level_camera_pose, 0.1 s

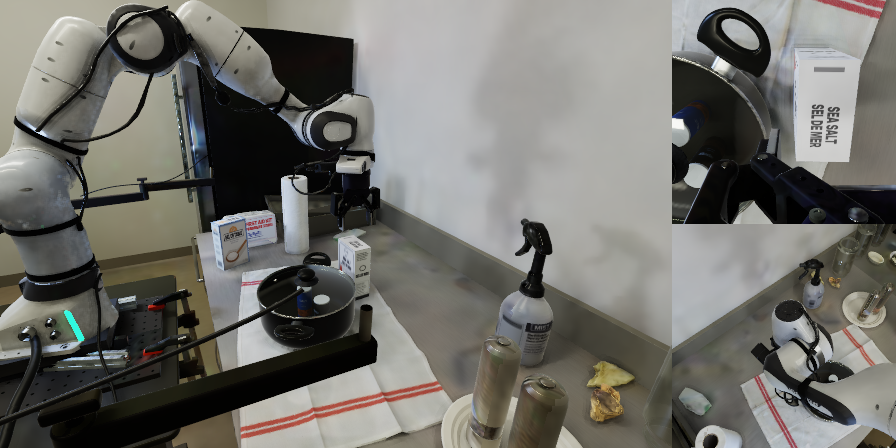R 55 351 884, 0 100 0, 89 0 46, 84. Camera 564, 0 36 93, 100 0 0
R514588471500600500589500546084

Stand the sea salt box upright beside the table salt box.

R513588471500600499589500546084
